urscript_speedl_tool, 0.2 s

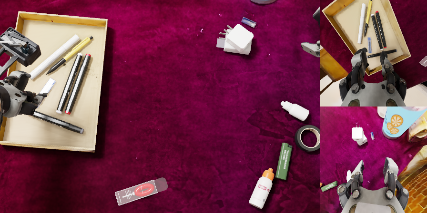R 322 805 355, -55 71 44, 63 0 78, 59. L -258 803 232, 26 88 39, 84 -1 -55, 34. Camera 911, 0 97 24, 100 0 0

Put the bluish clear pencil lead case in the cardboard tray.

speedl(in_tool([0.000, 0.000, 0.000, 0.00, 0.00, 0.00]), a=5) # right
rq_move(130) # right
speedl(in_tool([-0.002, 0.007, -0.007, 0.00, 0.01, 0.02]), a=5) # left
rq_move(181) # left
